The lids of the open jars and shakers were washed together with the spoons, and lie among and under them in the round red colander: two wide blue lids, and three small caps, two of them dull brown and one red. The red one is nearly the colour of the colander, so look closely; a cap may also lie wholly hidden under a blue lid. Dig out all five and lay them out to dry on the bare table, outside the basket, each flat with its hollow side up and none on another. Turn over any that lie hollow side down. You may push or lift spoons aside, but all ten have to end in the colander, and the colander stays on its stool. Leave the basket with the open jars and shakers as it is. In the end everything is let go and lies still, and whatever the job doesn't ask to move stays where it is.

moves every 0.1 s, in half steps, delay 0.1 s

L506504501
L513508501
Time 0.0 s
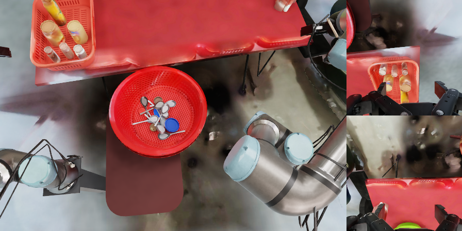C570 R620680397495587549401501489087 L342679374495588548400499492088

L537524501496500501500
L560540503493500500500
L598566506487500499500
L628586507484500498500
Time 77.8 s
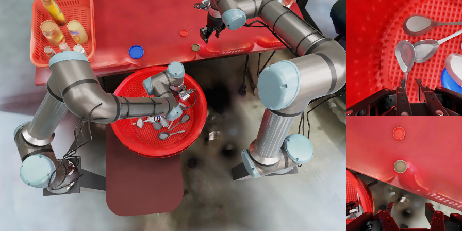C570 R541744439500600500587500550058 L497807388500600499418499443022

L415436517502528503500
L395460520503534505500
L385484523503538505500
L401506519503532505500
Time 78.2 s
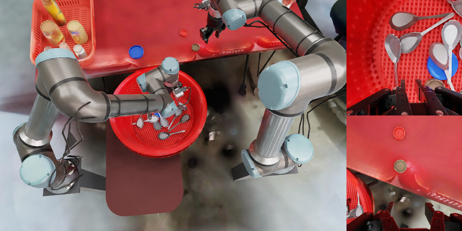C570 R541744439500600500587500550058 L487801390498600500412498453022

L425522515502524503500
L452520511501516502500
L473514506501508502500
L486508505
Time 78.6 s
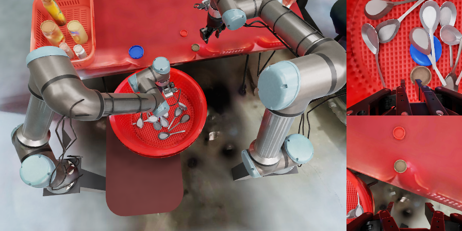C570 R541744439500600500587500550058 L479803392497600501408497462022

L494504502
hold
hold
hold
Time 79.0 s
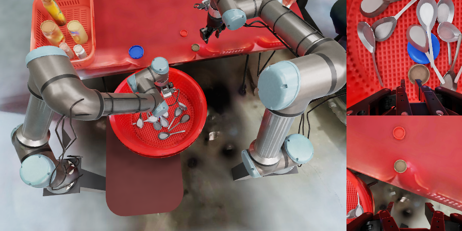C570 R541744439500600500587500550058 L478804392496600502407497462022

hold
L502508496499500498495
L503516493499500498495
L505522489498500497495
L505526487
L504528485496500498500
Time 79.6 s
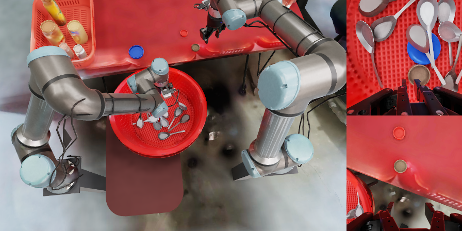C570 R541744439500600500587500550058 L478806392497600501407498462016

L505524487
L503526491
L503526493
L502528496
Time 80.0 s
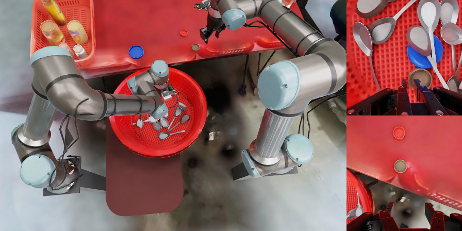C570 R541744439501600500587500550058 L478809390497600500407498462016

L501530497
L501532497
L501528497
L502520499
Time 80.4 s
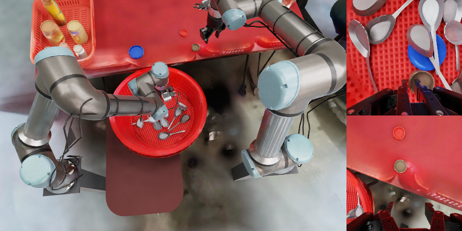C570 R541744439501600500587500550058 L478812390497600500407498462016

L502514499
L502506499
L502504499
hold
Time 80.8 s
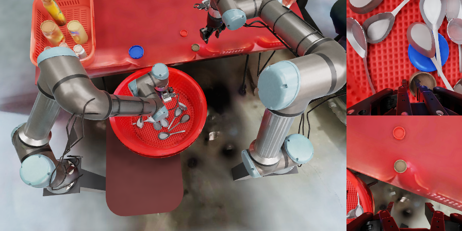C570 R541744439501600500587500550058 L478814390497600500407497462016

hold
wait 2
L502498499499500498484
L502498499499500498484
L502498499500500500484
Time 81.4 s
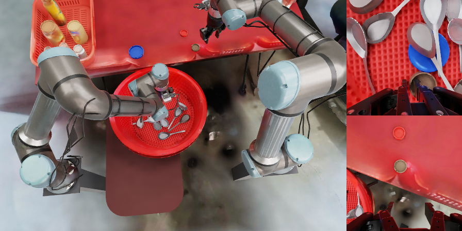C570 R541744439500600500587500550058 L478814390498600500407498462016

hold
L500496500
L500494500
L500482500
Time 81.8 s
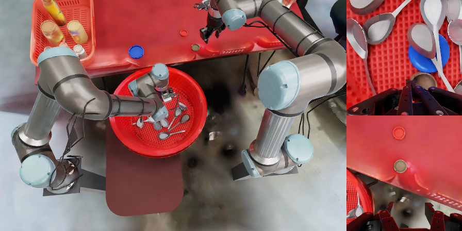C570 R541744439500600500587500550058 L478814390498600500407498462003

L501470502
L501438502502504499497
L501410502501508497497
L498370501501518497497
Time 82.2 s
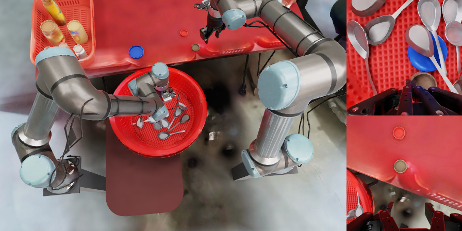C570 R541744439500600500587500550058 L478810390498600500407498463003

L496340498501528497497
L495324496501538497497
L494320495499546496497
L495340496499544496497
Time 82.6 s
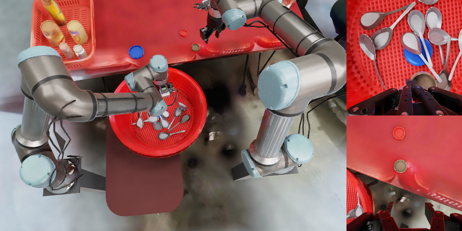C570 R541744439500600500587500550058 L478792389498600500403499475003

L495364496499540496497
L496404498501528497497
L497438499499518498497
L498464501500510500497
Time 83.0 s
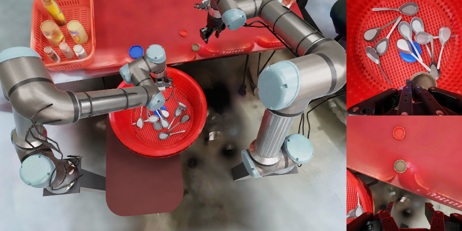C570 R541744439500600500587500550058 L478777389500600500401500490003

L498480501
L500488500
L501492502
L501492502
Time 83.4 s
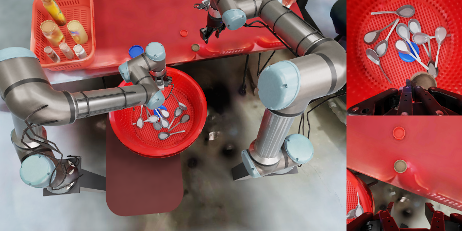C570 R541744439500600500587500550058 L477776389500600499400499492003

L501494502
L501494502
L501494502
L501494502
L501494502
L501494502
L500496500
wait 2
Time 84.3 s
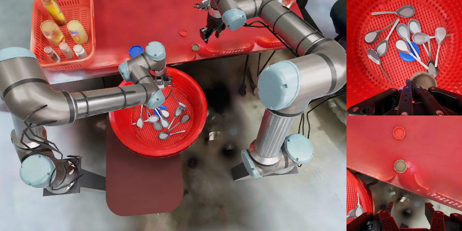C570 R541744439501600500587500550058 L478775389500600500400500492003

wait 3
L499496506
L498490511
L498466536
L499444559
L498424600
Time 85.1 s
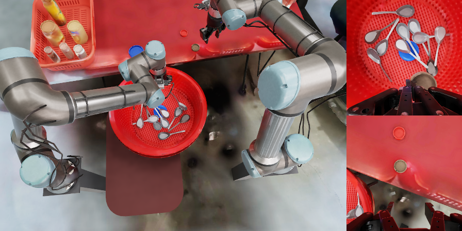C570 R541744439501600500587500550058 L477773391500600500400500492003

L499410634
L499424673
L497440698
L496470718
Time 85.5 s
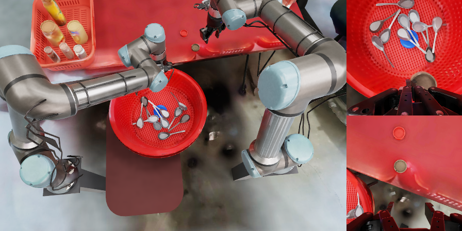C570 R541744439501600500587500550058 L478762407500600500400500492003

L494496726
L495530714
L494558698
L494584659
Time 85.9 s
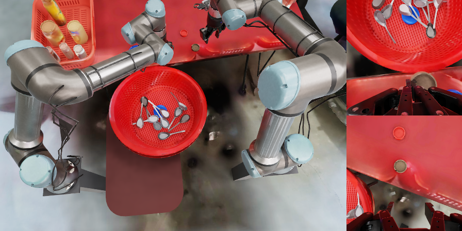C570 R541744439501600500587500550058 L478762433500600500400500492003

L493604625
L494602587
L496596558
L498574536
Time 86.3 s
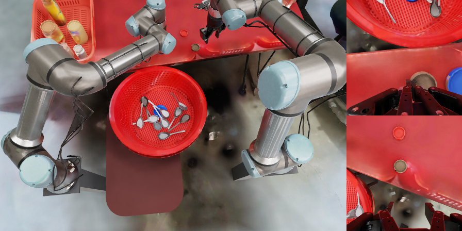C570 R541744439501600500587500550058 L477773447500600500400500492003

L497556521
L499536513
L498522508
L499514506
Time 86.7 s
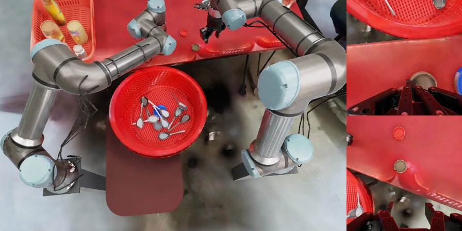C570 R541744439501600500587500550058 L477779450500600500400500492003

L499508503
L499506503
L498504501
hold
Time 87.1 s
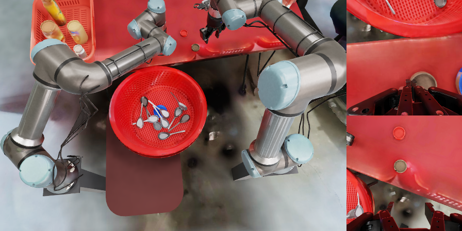C570 R541744439501600500587500550058 L477780450500600500400500492003

hold
hold
L498498501500500500540
L498496501500500500540
L499476496500500500540
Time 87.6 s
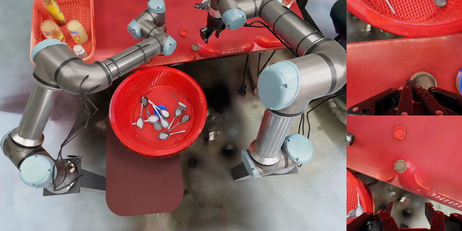C570 R541744439501600500587500550058 L477780450500600500400500492003

L499458491500500500540
L499426474500498500540
L501396458502496499540
L500392422500494500540
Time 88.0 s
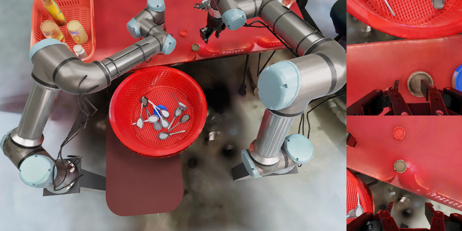C570 R541744439501600500587500550058 L477775449500600500400500491043

L499392392500492500540
L498420351500488500532
L497448321500486500516
L495480298502484499505
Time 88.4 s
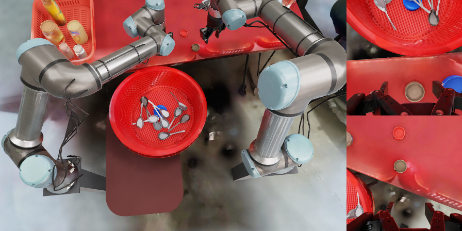C570 R541744439501600500587500550058 L477764435500600500401500488083

L495504283502482499500
L494532281502484499500
L492552283500484500500
L493582294500486500500
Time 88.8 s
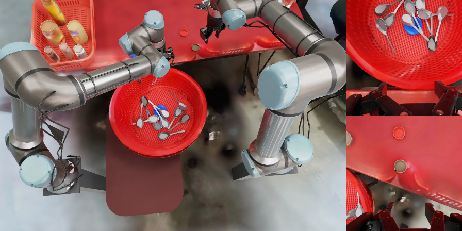C570 R541744439501600500587500550058 L476765409500600500402500481087

L492606307500488500500
L494628328500490500500
L494644345499492498500
L494650378
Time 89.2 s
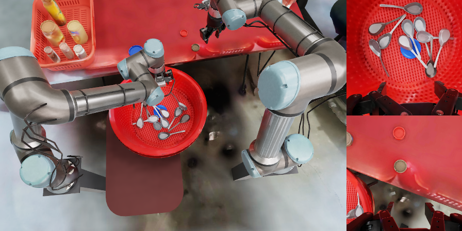C570 R541744439501600500587500550058 L476778387500600500403500476087

L496652401
L496644433
L497634456
L498610475
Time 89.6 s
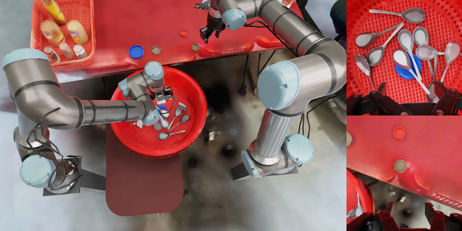C570 R541744439501600500587500550058 L475796376500600500403500474087

L500590486
L500560493
L501538494
L501520497
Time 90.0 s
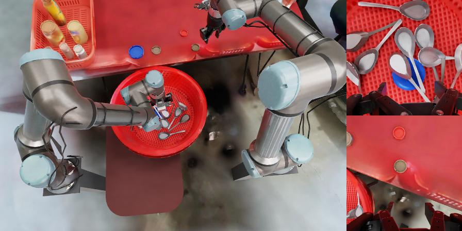C570 R541744439501600500587500550058 L475806375500600500403500474087

L501510497
L501506497
L501504497
hold
